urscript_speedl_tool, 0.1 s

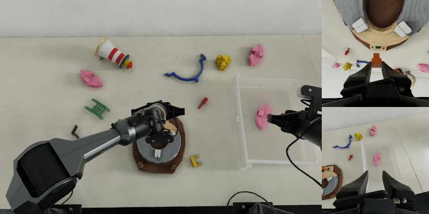R 343 587 234, 9 84 53, 98 3 -21, 36. L 0 735 331, 12 84 53, -99 12 3, 25. Camera 834, 0 91 42, 100 0 0

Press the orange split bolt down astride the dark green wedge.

speedl(in_tool([-0.007, 0.022, 0.020, -0.07, 0.04, 0.07]), a=5) # right
rq_move(160) # right
speedl(in_tool([0.019, 0.005, 0.016, -0.12, 0.06, 0.10]), a=5) # left
rq_move(219) # left
